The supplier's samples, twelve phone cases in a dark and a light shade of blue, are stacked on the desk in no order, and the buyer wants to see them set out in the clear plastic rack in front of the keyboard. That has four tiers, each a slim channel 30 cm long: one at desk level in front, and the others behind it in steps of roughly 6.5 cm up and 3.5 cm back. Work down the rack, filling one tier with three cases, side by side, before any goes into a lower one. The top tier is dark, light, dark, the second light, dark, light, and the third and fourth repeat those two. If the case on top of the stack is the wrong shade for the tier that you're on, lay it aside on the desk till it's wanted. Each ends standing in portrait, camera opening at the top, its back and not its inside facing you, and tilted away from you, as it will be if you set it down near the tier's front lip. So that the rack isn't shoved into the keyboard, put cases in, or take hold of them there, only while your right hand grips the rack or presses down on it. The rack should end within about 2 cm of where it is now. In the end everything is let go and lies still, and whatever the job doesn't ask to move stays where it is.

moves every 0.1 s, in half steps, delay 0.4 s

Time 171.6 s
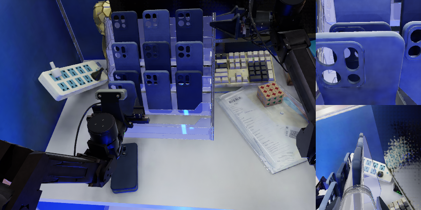C548 R518614426401495515513530594041 L453646397513513598599499487071

L500492504
L500492504
L500496502
hold
hold
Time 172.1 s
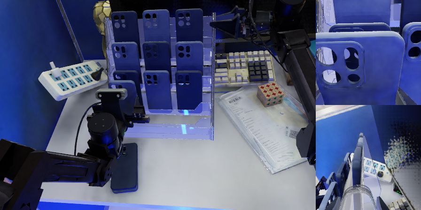C548 R518614426401495515513530594041 L453645397513512598599499487071

hold
L500528502496500500490
L500554504490500501490
L500544500492500501490
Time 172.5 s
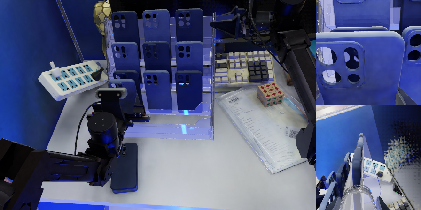C548 R518614426401495515513530594041 L453645397514511599599499487071

L500536500494500501490
L500536502494500499490
L498544500492500499490
L498532498494500499490
L500526500496502498490
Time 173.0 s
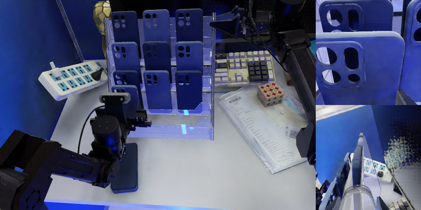C548 R518614426401495515513530594041 L453652398513515598599500487071

L500522500496502498490
L500520500
L500518498496500498490
L500516498
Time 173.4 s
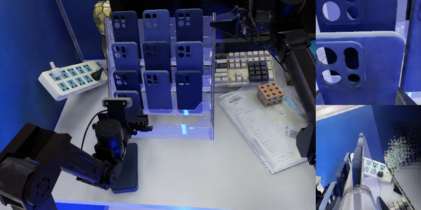C548 R518614426401495515513530594041 L453659399513519597599500487071

L500516498
L500516498496500498490
L500512498
L500508498
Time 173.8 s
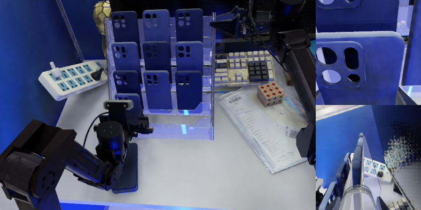C548 R518614426401495515513530594041 L453662399513521597599500487071

L500506498498500500514
L500506498498500500509
L500506498498500500506
L500504498
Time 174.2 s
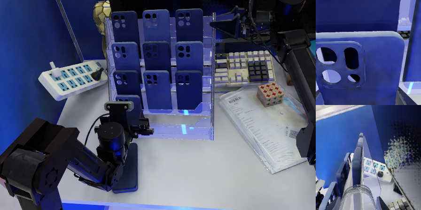C548 R518614426401495515513530594041 L453664399513522597599500487071

L500504498
hold
hold
hold
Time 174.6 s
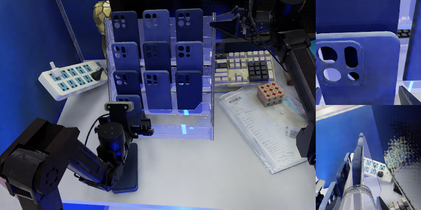C548 R518614426401495515513530594041 L453664399513522597599500487080

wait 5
L496498484492500499500
L495496468486498499500
L493496452476498500508
L492504440468496501508
L490512439462496502505
L488520441460494502500
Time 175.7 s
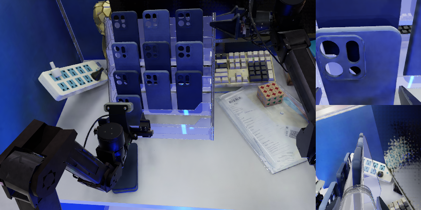C548 R518614426401495515513530594041 L453664397513525596599499487080

L489524447460494502500
L489520453462494502500
L490520459462494502500
L490520463462496502500
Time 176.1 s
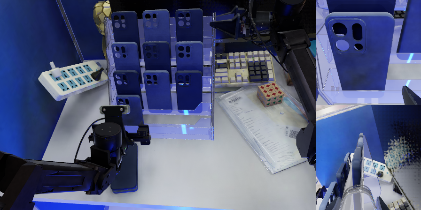C548 R518614426401495515513530594041 L451664387511543590599497489087

L493518467462496500500
L497518468462496500500
L495516472464496499500
L496518474462496500500
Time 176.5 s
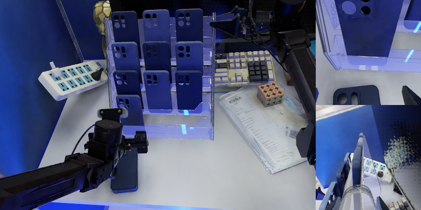C548 R518614426401495515513530594041 L449668379507563578600496494087

L496516478462496500500
L496516478462496500500
L496516478462496502500
L496516478462496502500
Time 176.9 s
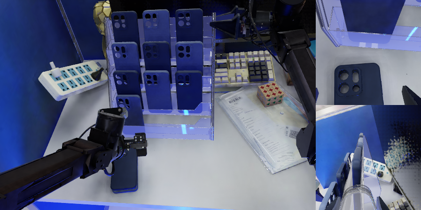C548 R518614426401495515513530594041 L448671375505578562600495498087

L496514480462494500500
L496514480462494500500
L496514480462496500500
L496514480462496500500
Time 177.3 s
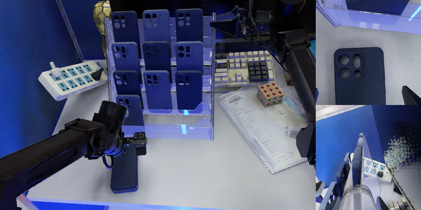C548 R518614426401495515513530594041 L448674372503591542600496502087

L498514482466496499500
L498514484472496501500
L499510488484498500500
L499504492492500499500
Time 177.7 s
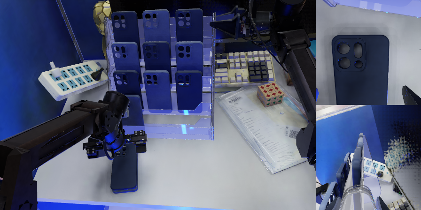C548 R518614426401495515513530594041 L447677370502598521600497506087

L500498496
L500498496
L500498496
L500500496
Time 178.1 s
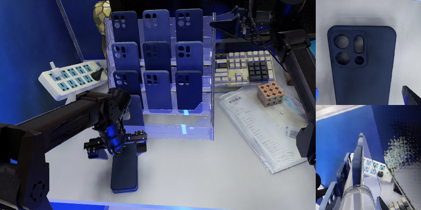C548 R518614426401495515513530594041 L447680368501600508600498508087

hold
hold
hold
hold
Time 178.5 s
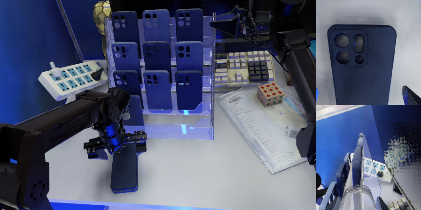C548 R518614426401495515513530594041 L447680368501600507600498508087

L502510502500504502500
L503520506500508502500
L501518506500508500500
L500516504
L500516502
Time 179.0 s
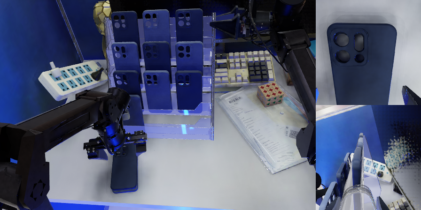C548 R518614426401495515513530594041 L447680368501600506600498508087

L500518502
L500518502
L500518502
L500514500
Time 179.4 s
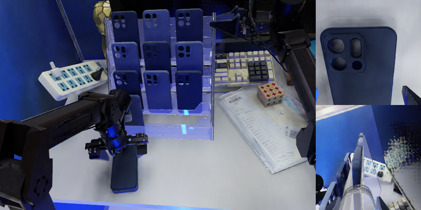C548 R518614426401495515513530594041 L447683369501600505600498504087

L500510502
L500506502
L500506500
L500504500502500500471
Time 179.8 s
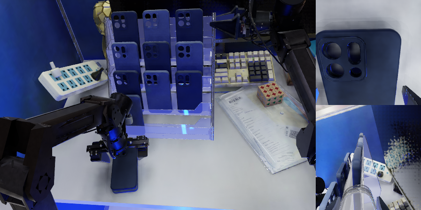C548 R518614426401495515513530594041 L447686369501600505600498504087

L500504500502500500471
L502502502502500500483
L500500502502500502488
L500500502502500502488
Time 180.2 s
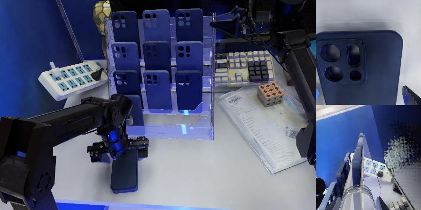C548 R518614426401495515513530594041 L447687369501600505600498504081

L498500502502498502488
L502480502
L504460504
L513436509508500499490
L519426512514500499490
L528424515526502500490
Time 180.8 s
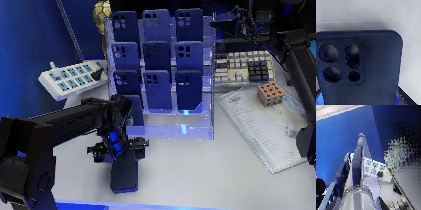C548 R518614426401495515513530594041 L447687369501600506600498504071

L532426519534502499490
L537430527540502498490
L539432532540502498490
L539438534542502498490
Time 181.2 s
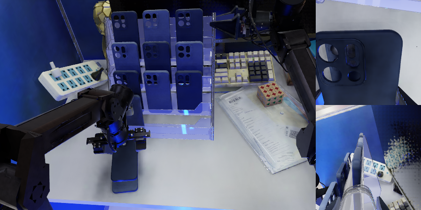C548 R518614426401495515513530594041 L450676371502599514600498503071

L538442537542500498490
L536448537544500496490
L533454535544500496490
L529458533544502498490
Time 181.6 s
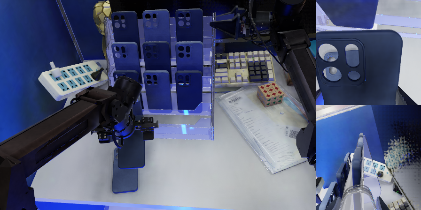C548 R518614426401495515513530594041 L457663376503593537600497499071

L529460535546502498490
L525464534546502498490
L525464532546502496490
L521464530546502496490
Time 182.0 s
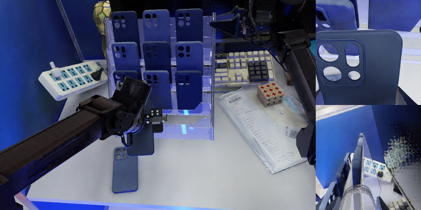C548 R518614426401495515513530594041 L464654381505580559600496497071

L521466530548504495490
L519468528548504495490
L519470526548504495490
L516472525548502495490
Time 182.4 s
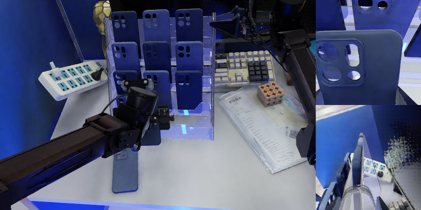C548 R518614426401495515513530594041 L468650385507562578600497494071

L514476521548502497490
L514474521548504495490
L514474519548504495490
L512474517542504496490
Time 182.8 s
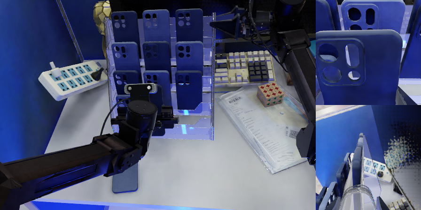C548 R518614426401495515513530594041 L471647388510542590600497491071

L509476515536502497490
L509480515522502496490
L507488513512502497490
L507494513506502497490
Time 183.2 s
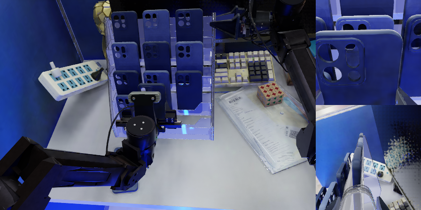C548 R518614426401495515513530594041 L473646391512515598599500488071

L507498513
L507494509
L507490505
L506490503
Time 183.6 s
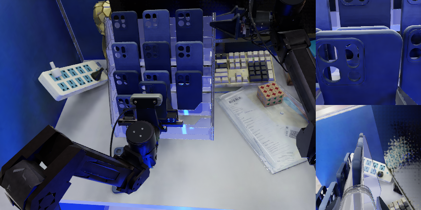C548 R518614426401495515513530594041 L474645393512504599599500488071

L506490503
L504490504
L502494502
L502496500
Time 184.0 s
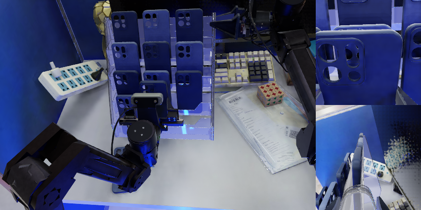C548 R518614426401495515513530594041 L474646394512504599599500488071

hold
hold
hold
L500528502496502500490
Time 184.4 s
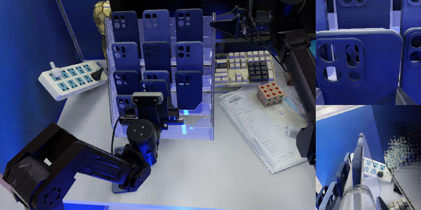C548 R518614426401495515513530594041 L475645394513502599599500487071

L500554504490502501490
L500544502492500501490
L498538502492498499490
L498538502494500499490
L500544502492500499490
L498532500
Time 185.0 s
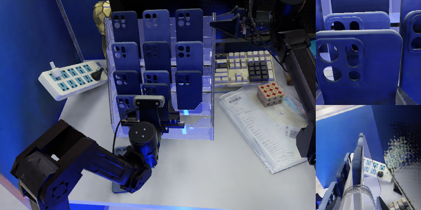C548 R518614426401495515513530594041 L475650395514506599599501486071

L498524500496500498490
L498520500496500498490
L498520500
L498520500496498500490
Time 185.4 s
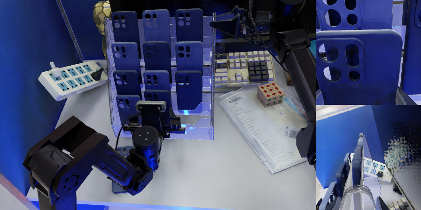C548 R518614426401495515513530594041 L475658396514510599599501486071

L498516500
L496514500496498498490
L496514500
L496512500
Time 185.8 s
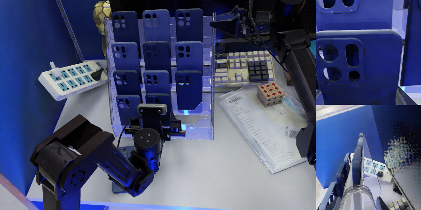C548 R518614426401495515513530594041 L475662396514512598599501486071

L496508500
L496504500498500500514
L498504500498500500509
L498504500498498500505
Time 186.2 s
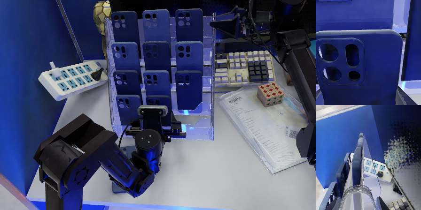C548 R518614426401495515513530594041 L476664396514514598599501486071

L498504498
L496506498
L496504498
hold
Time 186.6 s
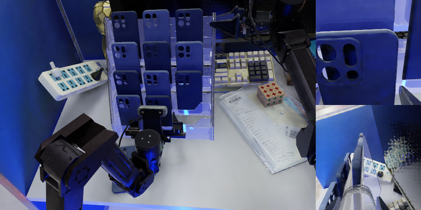C548 R518614426401495515513530594041 L475664396514514598599500486080

hold
hold
hold
hold
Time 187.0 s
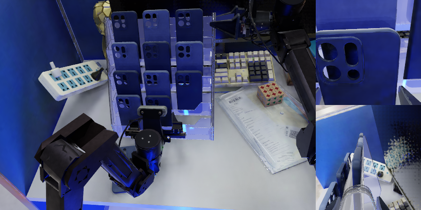C548 R518614426401495515513530594041 L475664396513514598599500486079

L499498486
L497496470
L494490454502500498508
L491486447504500498508
L489486443496500496505
L487490443486498497500
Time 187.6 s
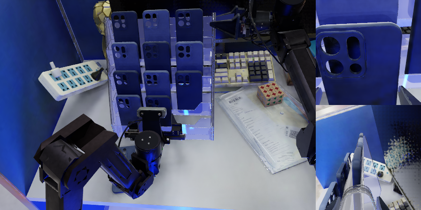C548 R518614426401495515513530594041 L474665394513516598599501487079

L483498443472496499500
L478510442460494504500
L472520442454494504500
L466526443450494505500
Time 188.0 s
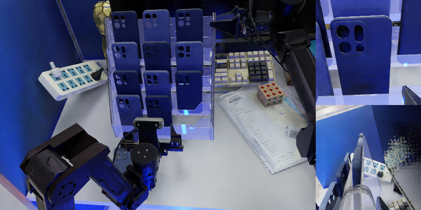C548 R518614426401495515513530594041 L473664385513517598599501486087

L461528447450494505500
L459530450450496505500
L452536462452496503500
L449536471452496503500
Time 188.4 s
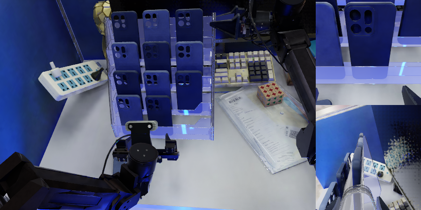C548 R518614426401495515513530594041 L469663374511538592599497490087

L452536484454496502500
L457532492454496502500
L466530499454496500500
L474528498454498500500
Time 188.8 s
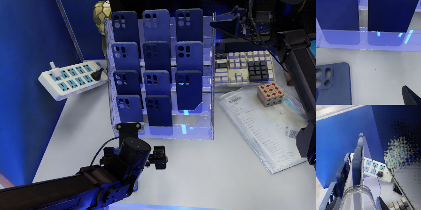C548 R518614426401495515513530594041 L460668367507564577600496494087

L480526500454500502500
L482524498452500503500
L489516495468500501500
L491514493472500501500
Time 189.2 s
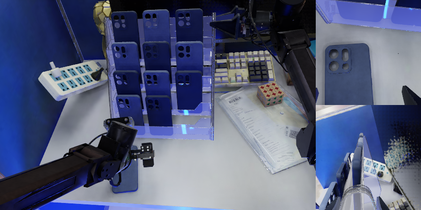C548 R518614426401495515513530594041 L452674367503582557600495501087

L492514497472500501500
L490514499470500501500
L492514497474500500500
L494516497480500500500
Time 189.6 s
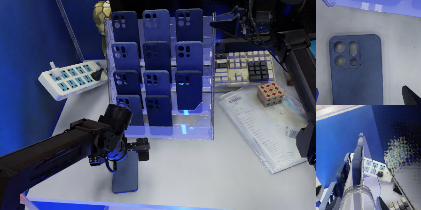C548 R518614426401495515513530594041 L449678368502593536600497504087

L496516496482500500500
L498510496486502501500
L500506496492502501500
L500502496
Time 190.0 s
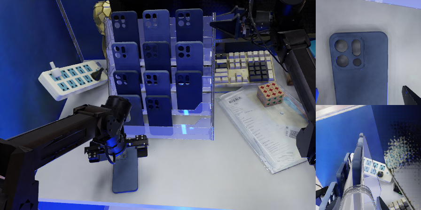C548 R518614426401495515513530594041 L447680369501598521600498506087

hold
hold
L500502496
hold
